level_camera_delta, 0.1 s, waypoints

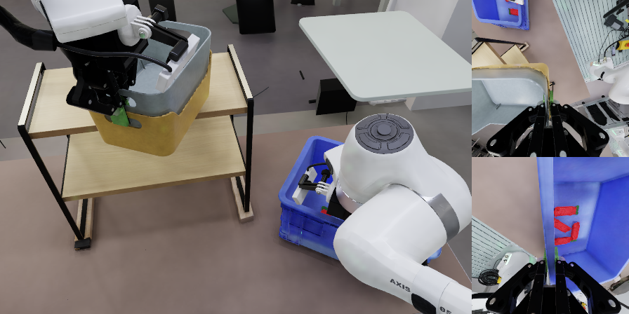R 232 655 411, 11 97 22, 43 -24 87, 15. L -158 336 398, 3 100 8, -32 8 -94, 7. Camera 806, 0 73 69, 100 0 0

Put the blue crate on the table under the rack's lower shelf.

R460500420501487500485 L440510570500449500494
